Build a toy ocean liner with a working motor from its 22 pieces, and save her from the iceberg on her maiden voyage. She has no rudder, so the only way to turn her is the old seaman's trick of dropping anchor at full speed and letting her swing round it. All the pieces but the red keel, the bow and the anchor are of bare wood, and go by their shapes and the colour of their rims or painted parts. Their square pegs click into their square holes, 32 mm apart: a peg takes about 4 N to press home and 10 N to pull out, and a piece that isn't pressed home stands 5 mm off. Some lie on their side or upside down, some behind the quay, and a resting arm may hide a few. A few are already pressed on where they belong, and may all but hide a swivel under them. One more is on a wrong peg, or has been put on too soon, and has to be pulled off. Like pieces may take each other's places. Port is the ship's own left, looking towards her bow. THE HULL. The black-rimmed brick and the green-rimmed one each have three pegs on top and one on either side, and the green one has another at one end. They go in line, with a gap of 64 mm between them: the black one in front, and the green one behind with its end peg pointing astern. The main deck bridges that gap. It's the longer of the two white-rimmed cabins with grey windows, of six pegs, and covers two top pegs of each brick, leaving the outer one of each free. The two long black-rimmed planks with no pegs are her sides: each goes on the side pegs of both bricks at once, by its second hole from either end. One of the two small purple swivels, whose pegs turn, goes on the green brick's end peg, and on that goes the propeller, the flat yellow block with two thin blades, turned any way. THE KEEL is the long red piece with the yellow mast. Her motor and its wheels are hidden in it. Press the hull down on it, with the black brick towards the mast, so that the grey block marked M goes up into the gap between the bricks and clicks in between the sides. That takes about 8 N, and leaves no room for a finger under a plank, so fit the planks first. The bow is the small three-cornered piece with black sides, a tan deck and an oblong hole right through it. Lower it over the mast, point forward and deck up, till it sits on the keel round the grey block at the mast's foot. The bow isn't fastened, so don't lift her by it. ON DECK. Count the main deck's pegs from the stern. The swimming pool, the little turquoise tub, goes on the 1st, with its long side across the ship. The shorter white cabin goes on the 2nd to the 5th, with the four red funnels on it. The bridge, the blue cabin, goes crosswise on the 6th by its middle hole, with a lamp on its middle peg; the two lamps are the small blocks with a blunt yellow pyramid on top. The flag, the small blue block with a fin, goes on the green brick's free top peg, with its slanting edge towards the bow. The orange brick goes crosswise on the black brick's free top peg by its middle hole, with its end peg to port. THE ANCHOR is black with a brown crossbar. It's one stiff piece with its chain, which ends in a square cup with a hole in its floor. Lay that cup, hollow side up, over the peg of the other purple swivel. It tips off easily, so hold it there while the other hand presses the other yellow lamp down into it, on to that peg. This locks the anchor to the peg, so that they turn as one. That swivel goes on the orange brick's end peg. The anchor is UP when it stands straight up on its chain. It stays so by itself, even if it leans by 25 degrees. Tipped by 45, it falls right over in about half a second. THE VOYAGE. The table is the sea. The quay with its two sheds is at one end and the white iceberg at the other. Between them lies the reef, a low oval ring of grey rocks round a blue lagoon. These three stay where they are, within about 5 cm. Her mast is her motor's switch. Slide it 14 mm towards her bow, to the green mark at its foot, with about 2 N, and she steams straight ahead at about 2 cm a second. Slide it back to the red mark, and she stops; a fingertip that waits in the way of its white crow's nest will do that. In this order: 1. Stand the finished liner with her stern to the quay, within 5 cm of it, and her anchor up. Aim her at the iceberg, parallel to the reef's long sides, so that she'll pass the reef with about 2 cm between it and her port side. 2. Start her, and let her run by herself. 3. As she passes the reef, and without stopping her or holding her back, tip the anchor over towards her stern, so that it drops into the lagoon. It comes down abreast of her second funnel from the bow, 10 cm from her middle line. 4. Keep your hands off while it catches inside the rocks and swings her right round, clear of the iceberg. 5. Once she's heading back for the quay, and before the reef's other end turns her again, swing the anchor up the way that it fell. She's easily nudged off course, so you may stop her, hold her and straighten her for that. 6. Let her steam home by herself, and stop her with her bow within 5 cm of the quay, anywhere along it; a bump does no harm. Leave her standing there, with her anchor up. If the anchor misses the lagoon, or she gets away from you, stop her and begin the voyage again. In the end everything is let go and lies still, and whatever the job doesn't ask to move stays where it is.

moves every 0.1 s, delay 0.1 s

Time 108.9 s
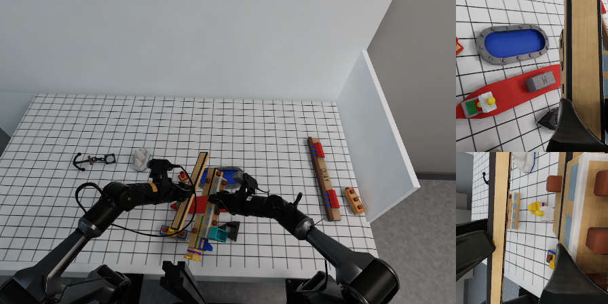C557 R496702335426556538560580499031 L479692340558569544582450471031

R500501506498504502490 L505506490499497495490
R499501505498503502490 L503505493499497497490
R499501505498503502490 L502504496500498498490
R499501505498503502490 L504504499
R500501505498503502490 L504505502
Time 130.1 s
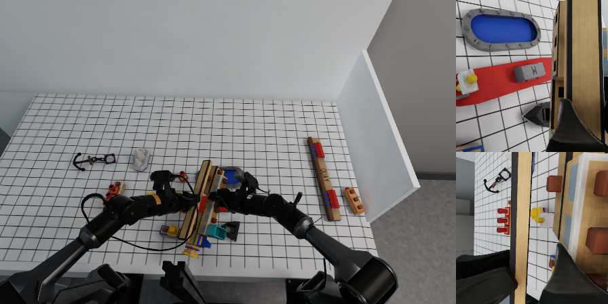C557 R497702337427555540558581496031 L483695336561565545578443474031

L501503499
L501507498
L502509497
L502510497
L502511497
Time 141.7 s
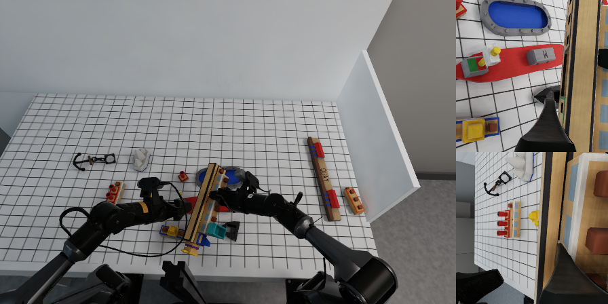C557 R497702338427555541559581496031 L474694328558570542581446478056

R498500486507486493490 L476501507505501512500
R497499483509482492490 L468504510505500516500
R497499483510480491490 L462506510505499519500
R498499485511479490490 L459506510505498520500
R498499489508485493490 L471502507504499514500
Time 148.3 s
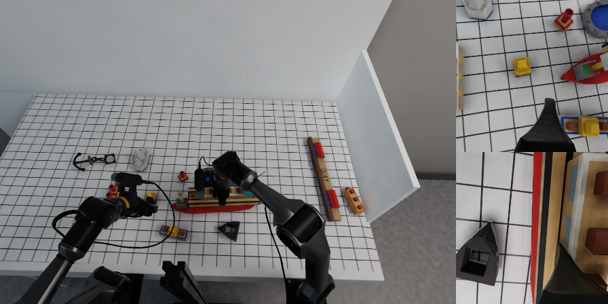C557 R499722350486599504494495600031 L444703336517585550598491481056

R501506497498498498490 L501499502
R501504497 L501499502
R501503497 L501499502
R501502497 L501499501
R501502498 L501499501
R501502498 L502499502
R501502498 L502499502
R501502497 L501499501
R501502497 L501499502
R501502498 L501499502
R501502498 L501499502
R501502498 L501499502
R500502498 L501499501
R500501499 L501499501
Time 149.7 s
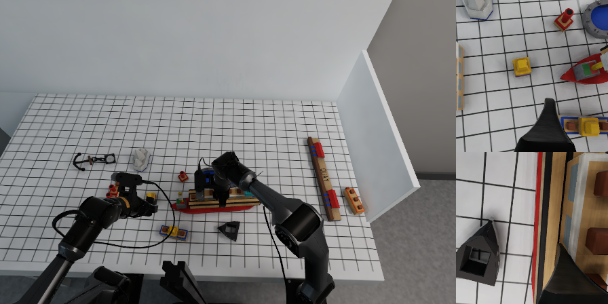C557 R499724350487599502493497600031 L444703336517585550598491481056

L501499502
L501499502
L502499501
L502499501
R499499499 L501499502
R499499498500500501490 L501499502
R499499498 L501499501
L501499501
L501499502
R499498499 L501499502
R500498499 L501499501
L502499501
L502499501
L501499502
L501499502
L501499502
L501499501
L501499502
L501499502
L502499501
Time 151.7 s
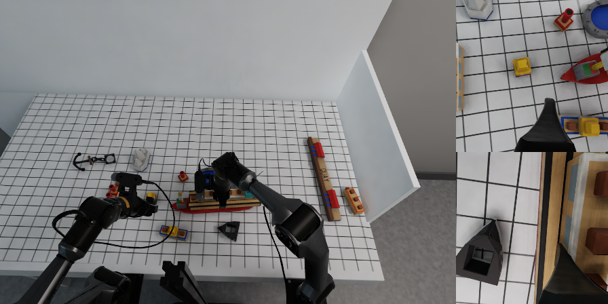C557 R499724349488599501493498600031 L444703336517585550598491481056

L502499501
L501499501
R500503500 L501499502
R499505500 L501499502
R499507500499500499490 L501499502
R499509501 L501499501
R499511501 L501499501
R499514501 L502499501
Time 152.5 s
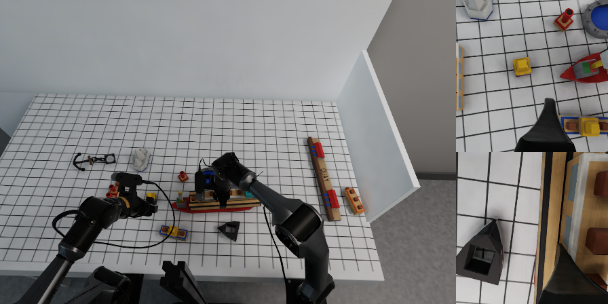C557 R499724349488599501493498600031 L444703336517585550598491481056

R499516501498500498490 L502499502
R499517501498500498490 L501499502
R500518500497500498490 L501499502
R500517499498500498490 L501499502
R502521497497500497490 L501499501
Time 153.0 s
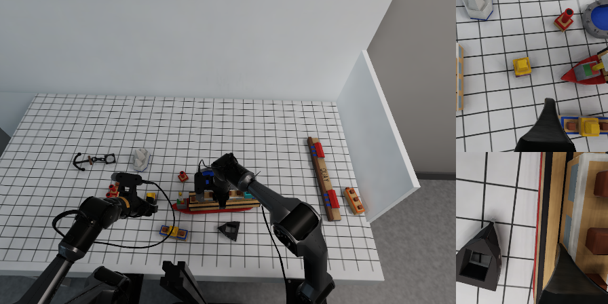C557 R499727349488599500493499600031 L444703336517585550598491481056

R504524496496500496490 L501499501
R506529494494500495490 L501499501
R508534491493500493490 L501499501
R510540489492500492490 L502499501
R512545487490500491490 L502499501
R514550484489500490490 L501499502
R515546483489500489490 L501499502
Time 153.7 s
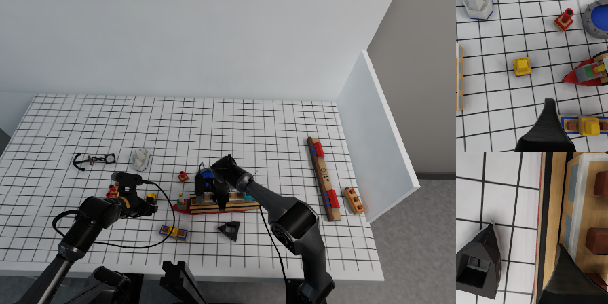C557 R499731349489599499493500600031 L444703336517585550598491481056

R515541484490500490490 L501499502
R515540484490500490490 L501499501
R514540485490500491490 L501499501
R514539485490500491490 L501499502
R511533488492500492490 L501499502
R509528491493500494490 L502499501
R507521493495500495490 L502499501
R506516494496500496490 L501499501
R504512495497500497490 L501499502
R503509497498500497490 L501499502
R502506498498500498490 L501499501
R502504499499500499490 L501499501
R501501500 L501499502
R500499500500500499490 L501499502
R499497501500500500490 L502499501
R498495502 L502499501
R498495502 L501499501
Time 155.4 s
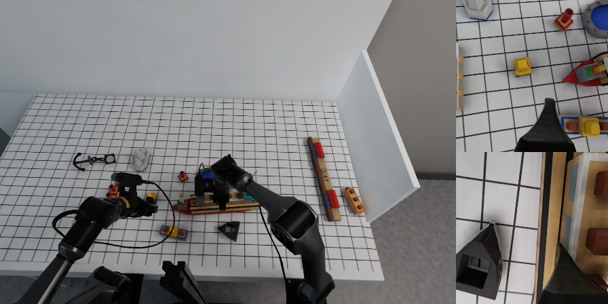C557 R499731349490599499493501600031 L444703336517585550598491481056

R498496502 L501499502
R498497502 L501499502
R498498502 L501499501
R499499502 L501499501
L501499502
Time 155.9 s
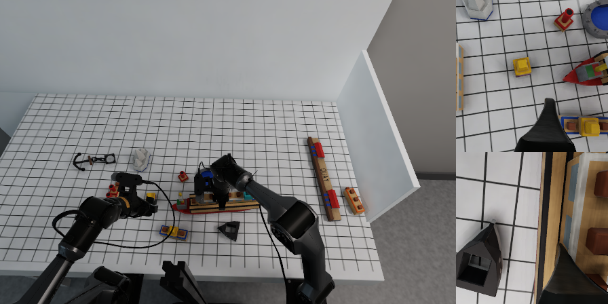C557 R499730349490599499492500600031 L444703336517585550598491481056

L501499502
L501499501
L502499501
L502499501
L501499501
L501499502
L501499502
R500501500501500500490 L501499501
L501499501
R502509498499501498490 L501499501
R506517493496501496490 L501499502
R508524490495500495490 L501499502
R510528488494500494490 L501499501
R513534486493500492490 L502499501
R516541483491500490490 L502499501
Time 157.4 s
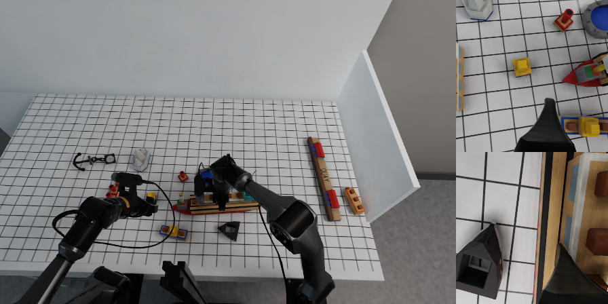C557 R499731349490600498493501600031 L444703336517585550598491481056

R519547479489500489490
R521553476487500487490
R520551477488500488490
R520550478488500488490
R520550478488500488490
R520550478488500488490
R517543481490500490490
R513536485492500492490
R510526489494500494490
R508519491496500495490
R506514493497500496490
R507516492496500496490
R505512494497500497490
R504508496498500498490
R503505497499500499490
R502503498
R501501499500500500490
R501498500
R500496502501501501490
R499494502
R499495501
R499495501
R500497500
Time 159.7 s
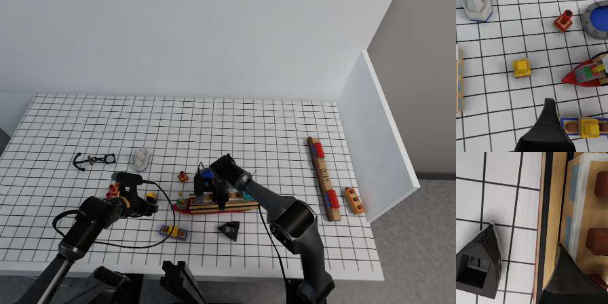C557 R499730349490599499492501600031 L444703337517584551598491481056

R500497500
R500497500
R500497500
R500498500
R500498500
R500498500
R500498500
R500498500
R500498500
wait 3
R500499500501500501490
R500500500
R503509497500500499490
R506519493497500496490
R508525491495500494490
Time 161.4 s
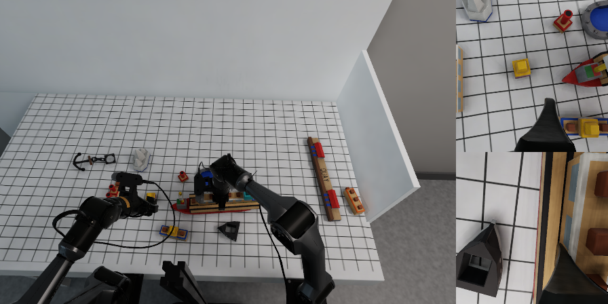C557 R499731348491600498493502600031 L444703337517584551598491481056

R509528490495499494490
R511534488493499493490
R514540484492499491490
R517547481490499489490
R520553477488499487490
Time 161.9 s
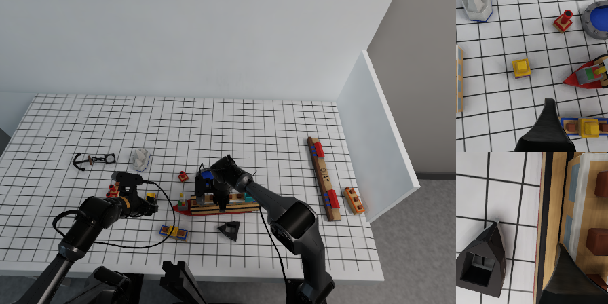C557 R500731348491600498493502600031 L444703337517584551598491481056

R523559474486499486490
R525564471485500485490
R525563472485500485490
R525562472485499485490
R525559473486499485490
R525558473486499485490
R524559473486499486490
R524559473485500486490
R521552477487499487490
R517545481490499489490
R512534487493499492490
R508528491495499494490
R506523494496499495490
R505519495497499496490
R503514497497499497490
R502510498498499498490
R501507499
R500505501499499499490
R499502502500500500490
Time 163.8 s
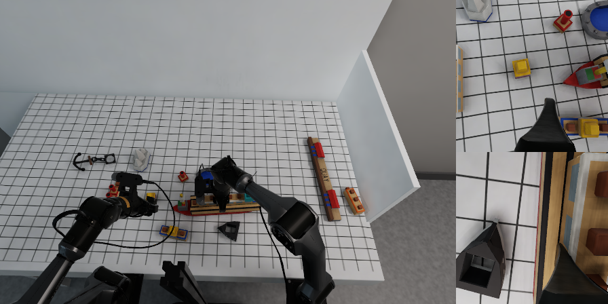C557 R499731348491600499493501600031 L444703337517584551598491481056

R499500502
R498498503500499501490
R498496503501499501490
R498498502
hold
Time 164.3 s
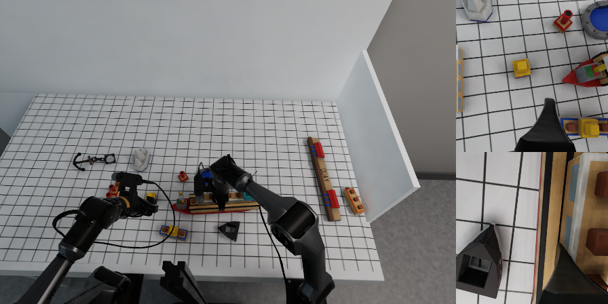C557 R499730349490599500493500600031 L444703337517584551598491481056

hold
hold
hold
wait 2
R500502500
R503510497498500498490
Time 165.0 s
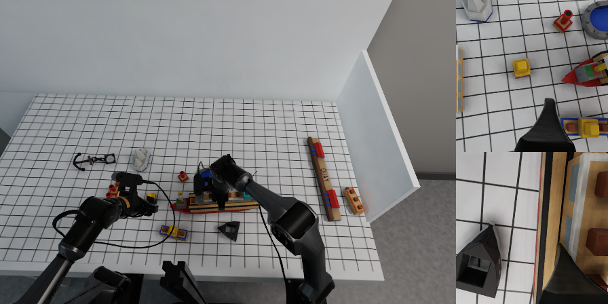C557 R498729349489599500493499600031 L444703337517584551598491481056

R505518494496500496490
R508525491494500494490
R510530489493500493490
R512533487492500492490
R515539484491500491490
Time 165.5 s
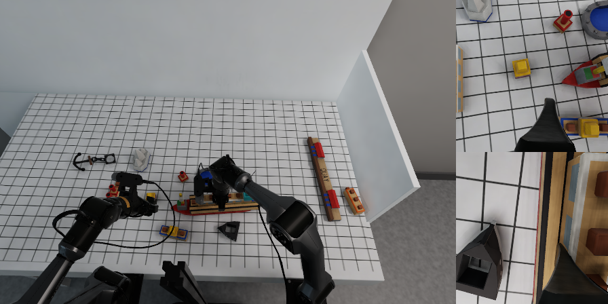C557 R499731349491600499493501600031 L444703337517584551598491481056

R518545481489500489490
R521552478487501487490
R524557475486501486490
R526563473485501484490
R526562473485500485490
R529566469483500483490
R528564469484500484490
R528562470484501484490
R528562470484501484490
R528562470484500484490
R528562470484500484490
R528562470484500484490
R528562470484501484490
R528562470484501484490
R528562470484500484490
R528562470484500484490
R528562470484500484490
R528562470484501484490
R528562470484501484490
R500500500500500500490
hold
R504513496497500497490
R504514496497500497490
R502507498498500498490
R500498501499500499490
R496492505501501501490
R492486509503501503490
R491483510505501504490
R491483510505500504490
R494488507504500503490
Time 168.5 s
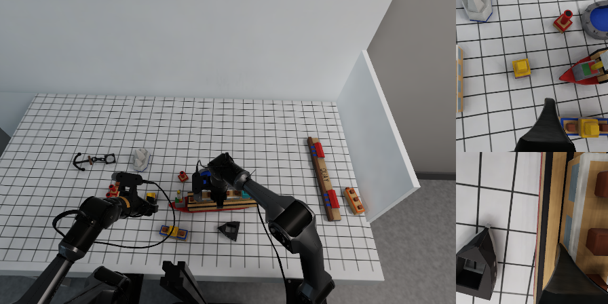C557 R497728351489599501492499600031 L444703337517584551598491481056

R496491504502500502490
R498493502
R498494502
R499495502
R499495502
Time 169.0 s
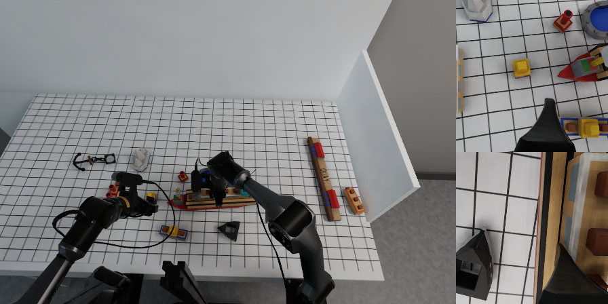C557 R496727352488599501492498600031 L444703337517584551598491481056

R499495502
R499495502
R498495502
R498495502
R499496502
R499497501
R499497501
R499497501
R500497501
R500497501
R499497501
R499497501
R499497501
R500497501
R500497501
R502495504502505501490
R504492507502509502490
R509489511502516503490
R513486514502521503490
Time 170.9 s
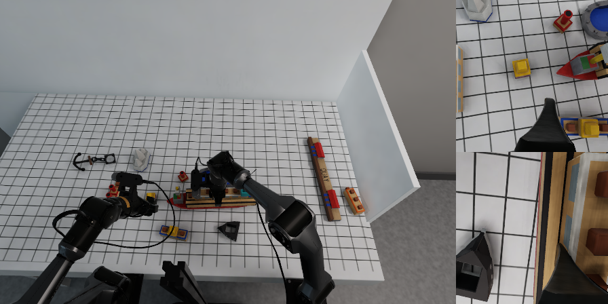C557 R496726352488599502499498600031 L444703337517584551598491481056

R517484516502524504490
R519485517502525504490
R520486515502525503490
R520487514502525503490
R521488513501525503490
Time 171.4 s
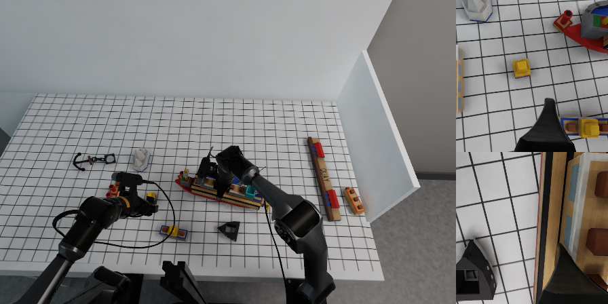C557 R503722358486599508531497595031 L444703337517584551598491481056

R521489513501525503490
R522490512501526503490
R523491511501526503490
R523491510501526503490
R523492510501525503490
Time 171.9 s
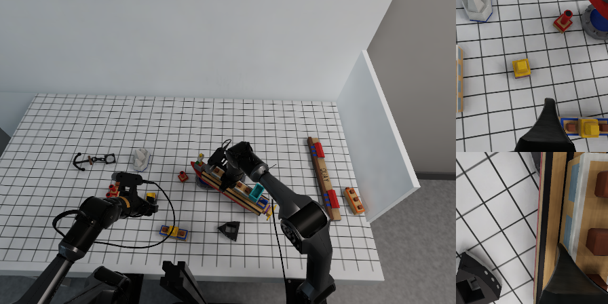C557 R511720361487598512562498579031 L444703337517584551598491481056

R523492509501525503490
R524493508501525503490
R524494508501525503490
R525495507501525503490
R525495507501525502490
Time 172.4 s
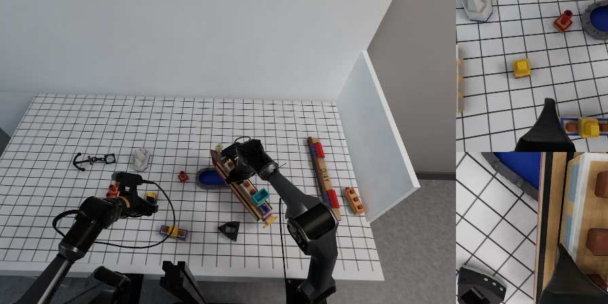C557 R520718363490598515584501554031 L444703337517584551598491481056

R524496506501526502490
R524496505501526502490
R525497503501526502490
R525499502501525502490
R526500502501525502490
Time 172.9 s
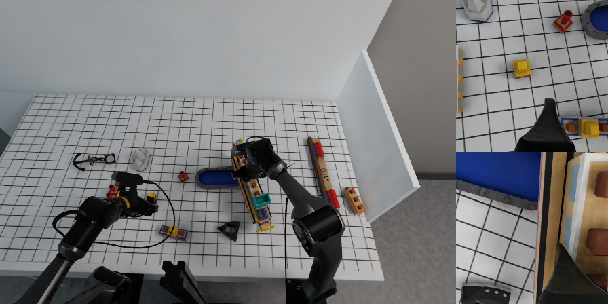C557 R530718363494599516598502522031 L444703337517584551598491481056

R526501502501525502490
R525501501501525502490
R525502500500525501490
R525503499500525501490
R526504497500525500490
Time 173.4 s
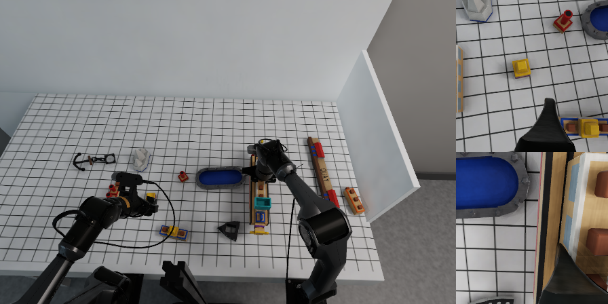C557 R539720361499599515599503488031 L444703337517584551598491481056

R527506494500525500490
R525508493500525500490
R524509493499524500490
R521510493499520499490
R518510494500516499490
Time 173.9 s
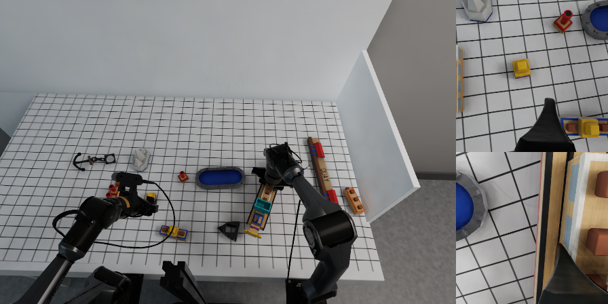C557 R548724357504599510590501457031 L444703337517584551598491481056

R512507496501510499490
R508507499501506500490
R505507501502503500490
R504508501
R503508501
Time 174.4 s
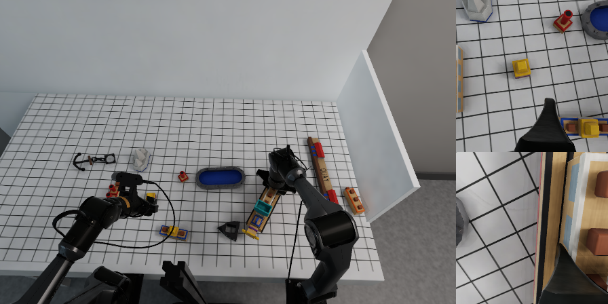C557 R550727355505599509587500450031 L444703337517584551598491481056

R503508501
R503508501
R503510501
R503509501
R503507501
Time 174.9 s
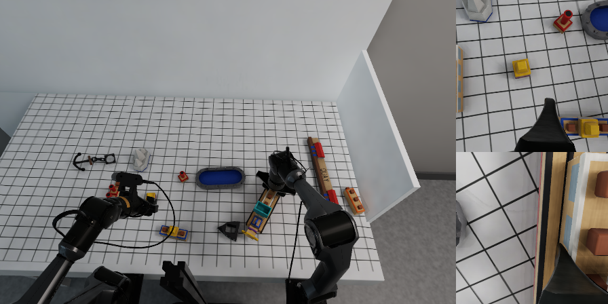C557 R550730355505599511586501450031 L444703337517584551598491481056

R503505501
R503504501500501499525
R503504501500501499525
R503504500499501499517
R504505499
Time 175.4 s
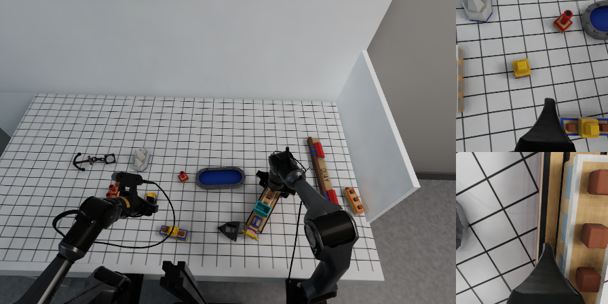C557 R550729356505599512586502450054 L444703337517584551598491481056

R504506499
R504507498
R504507498
R504507497
R504507497
R504507497
R504507497
R504507497
R504507497
R504507497
R503506497
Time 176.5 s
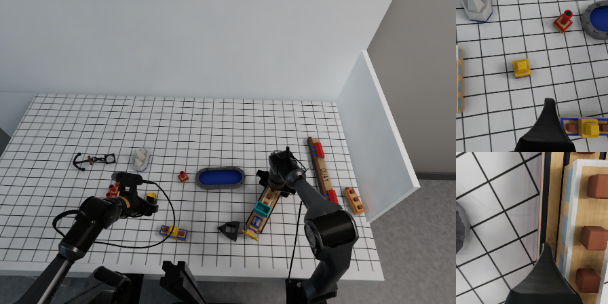C557 R550729356505599512586501449054 L444703337517584551598491481056

R501504498
R501503499
R501503499
R500503499
R500503499
R500503499
R500503499
R500503499
R500503499
hold
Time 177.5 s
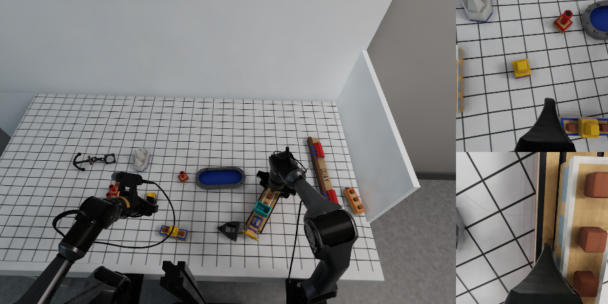C557 R551730356506599510586500449054 L444703337517584551598491481056

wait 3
R499490499
R499481498
R498472498501499500500
R497465499502499501500
R494464505506499502500
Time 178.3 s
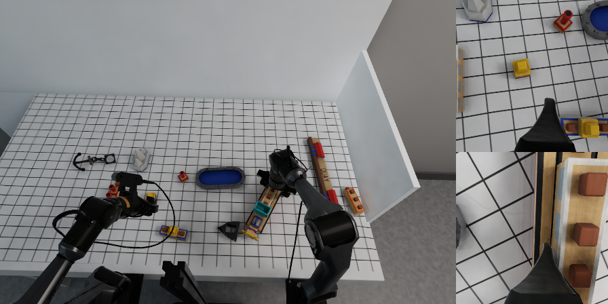C557 R551725356506599511586500448054 L444703337517584551598491481056

R492465510509499503500
R499473513508493501469
R507479514507488498469
R516487513505481495482
R524491513505479493500
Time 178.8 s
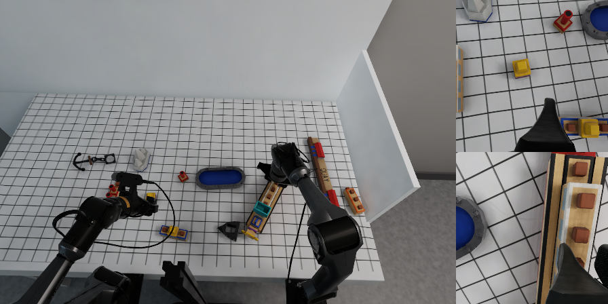C557 R552718360505598518590503457025 L444703337517584551598491481056

R528493512504477492500
R528495512504476491500
R529497510502476491500
R529497509502476490500
R529498508501476490500
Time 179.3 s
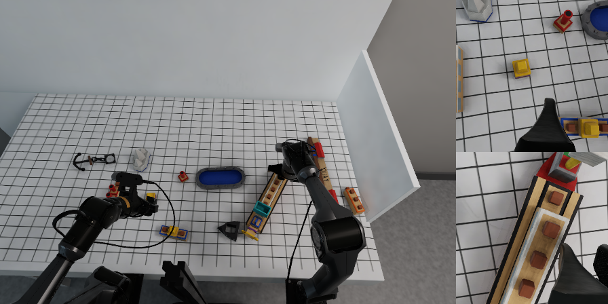C557 R564718364510597521599493487025 L444703337517584551598491481056

R529499507500476490500
R529499506500477490500
R529500505499477490500
R529500504498477490500
R529500503498477490500
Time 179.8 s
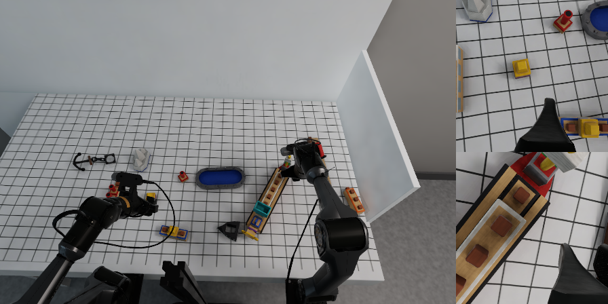C557 R576719365515596522596481518025 L444703337517584551598491481056

R529501502497477490500
R529502501497477490500
R529502501496477489500
R529502500496477489500
R529502499495477490500
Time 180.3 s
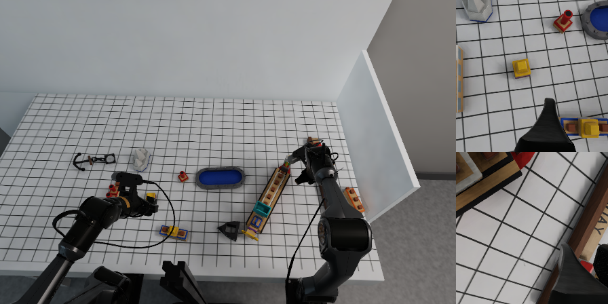C557 R587721365521595522583471548025 L444703337517584551598491481056

R529503498494477490500
R528504498494478490500
R528504497493478490500
R528504496493478490500
R528504495492478490500
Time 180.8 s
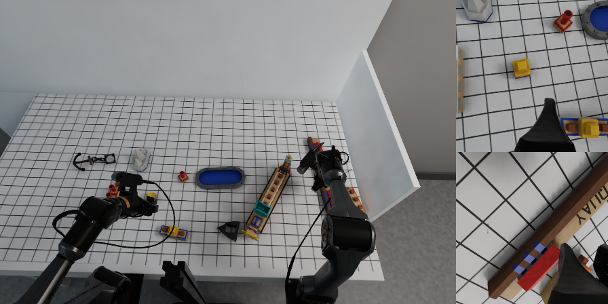C557 R599723363526595519561468573025 L444703337517584551598491481056

R527504495492478490500
R527504494492478491500
R527505493491478491500
R527505493491478491500
R527505492490478491500
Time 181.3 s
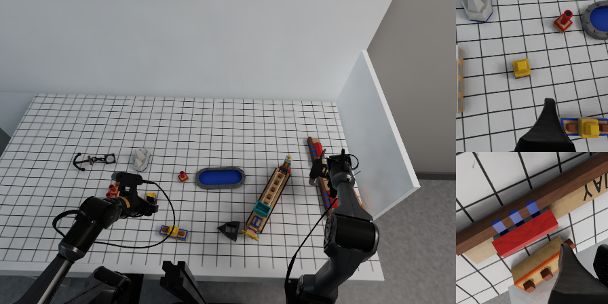C557 R609725360532593516533473590025 L444703337517584551598491481056

R526505492490478491500
R526505491490479491500
R526506490490479492500
R524506491490480492500
R521505492491482493500
